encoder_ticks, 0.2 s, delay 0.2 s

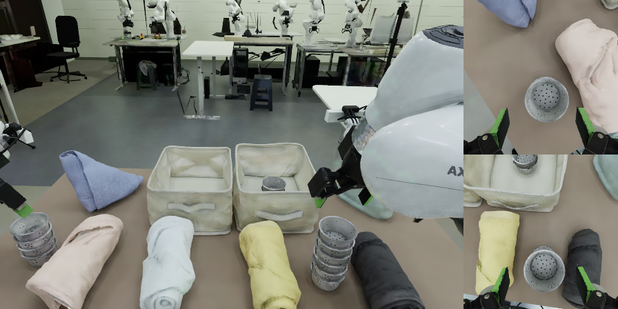R joints 12 -48 18 -157 8 132 15, 355 -224 215, 42 7 -91, 17 -99 0, 87. L joints -8 -44 21 -161 3 133 38, 378 450 156, 30 -17 -94, -51 -86 0, 86. Camera -103 -22 562, 88 2 -48, 3 -100 2
2187,1499,2248,264,2135,3553,2217,87,1959,1543,2289,221,2087,3566,2478,86

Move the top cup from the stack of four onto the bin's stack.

2197,1476,2246,238,2142,3553,2216,87,1959,1543,2289,221,2087,3566,2478,87
